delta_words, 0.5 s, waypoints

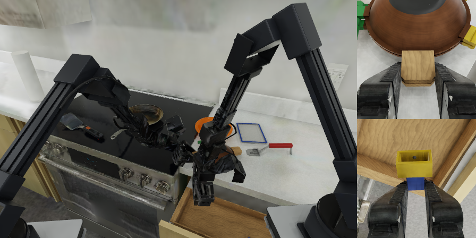R 55 583 426, -8 100 -1, 4 -1 -100, 17. L 69 563 604, 85 51 16, 18 0 -98, 34. Camera 596, 0 54 84, 100 0 0

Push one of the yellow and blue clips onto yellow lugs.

R right 14 up 28 away 23 tipnear 3 ccw 35 tipleft 2 close 17 L right 0 tipaway 0 close 34
